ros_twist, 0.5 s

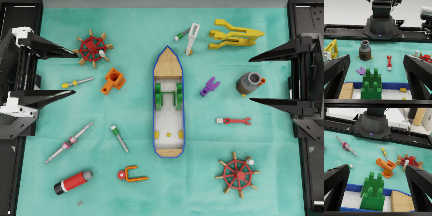R -1 -177 282, -1 100 -6, 98 2 17, 64. L 2 175 305, 1 -100 -1, -100 -1 3, 64. Camera -133 2 687, 19 1 -98, 1 -100 -1

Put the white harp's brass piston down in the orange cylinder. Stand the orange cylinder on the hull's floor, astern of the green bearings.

right_twist: {linear: {x: 0.026, y: 0.013, z: -0.017}, angular: {x: -0.19, y: 0.02, z: -0.09}}
right_gripper: {position: 0.055}
left_twist: {linear: {x: 0.002, y: 0.004, z: -0.044}, angular: {x: 0.22, y: 0.23, z: 0.02}}
left_gripper: {position: 0.044}
